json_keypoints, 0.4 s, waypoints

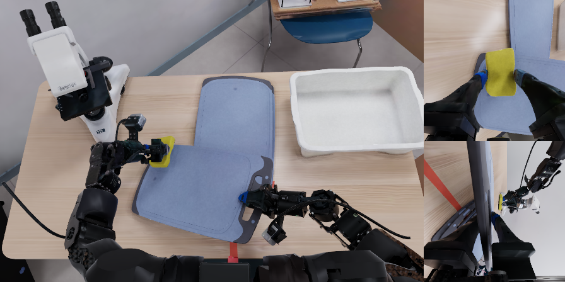R 212 -28 141, 20 89 -41, 15 38 91, 7. L 376 201 88, 39 -44 -81, -18 -90 40, 51. Camera -3 1 994, 40 5 -91, -1 -100 -6
{"right": {"points": [187.4, -134.9, 190.2, 209.5, -33.2, 129.0, 213.6, -22.9, 153.5]}, "left": {"points": [329.4, 253.4, 185.6, 369.3, 168.8, 102.5, 382.1, 232.4, 74.1]}}

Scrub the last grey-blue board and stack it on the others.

{"right": {"points": [187.7, -135.1, 190.1, 210.1, -31.9, 132.1, 213.2, -24.3, 150.3]}, "left": {"points": [329.1, 253.8, 185.4, 372.8, 187.5, 94.2, 378.2, 214.4, 82.2]}}
